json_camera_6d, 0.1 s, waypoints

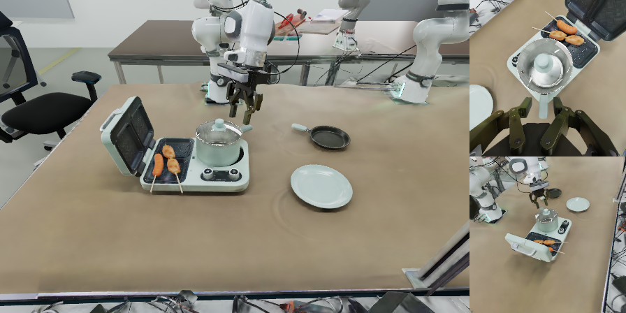R 16 -135 887, -18 87 47, -71 -44 54, 49. Camera 619, 0 -77 -64
{"arm": {"position": [0.016, -0.135, 0.887], "rotation": [-0.677, 0.239, -0.697, -0.715, -0.440, 0.543], "gripper": 0.049}}

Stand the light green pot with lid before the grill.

{"arm": {"position": [0.016, -0.123, 0.903], "rotation": [-0.681, 0.240, -0.691, -0.711, -0.441, 0.548], "gripper": 0.049}}
